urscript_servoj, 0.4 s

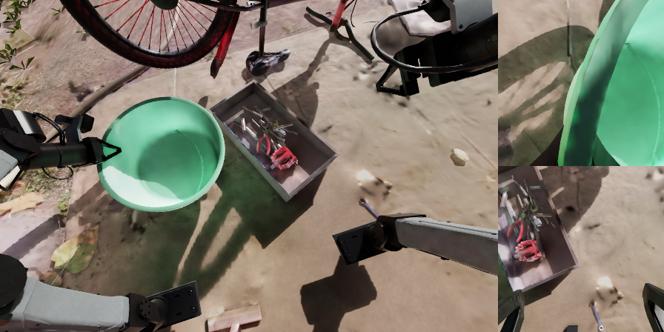R joints -12 76 99 -85 -6 -11, 271 -351 420, 48 1 -88, 1 -100 0, 98. L joints 14 114 92 -49 28 19, 458 346 223, 41 -38 -83, -24 -92 30, 14. Camera 84 -10 687, 38 -4 -92, -29 -95 -7
servoj([-0.2175, 1.3335, 1.7303, -1.4788, -0.1112, -0.1990]) # right
rq_move(0) # right
servoj([0.2485, 1.9896, 1.6106, -0.8472, 0.4868, 0.3386]) # left
rq_move(220) # left

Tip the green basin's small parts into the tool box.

servoj([0.2927, 2.0552, 1.4355, -0.7197, 0.5488, 0.3257]) # left
rq_move(255) # left
